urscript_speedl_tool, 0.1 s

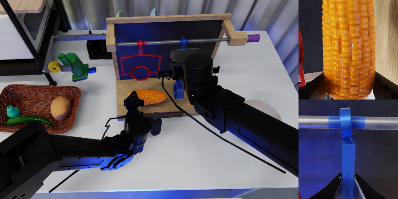R 114 455 447, -10 31 95, 99 0 10, 11. L -37 584 384, -3 19 98, -3 98 -19, 46. Camera 699, 2 84 55, 100 -3 0

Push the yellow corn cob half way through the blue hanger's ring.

speedl(in_tool([0.000, 0.000, 0.000, 0.00, 0.00, 0.00]), a=5) # right
rq_move(255) # right
speedl(in_tool([0.022, -0.007, 0.019, 0.00, 0.00, 0.00]), a=5) # left
rq_move(157) # left
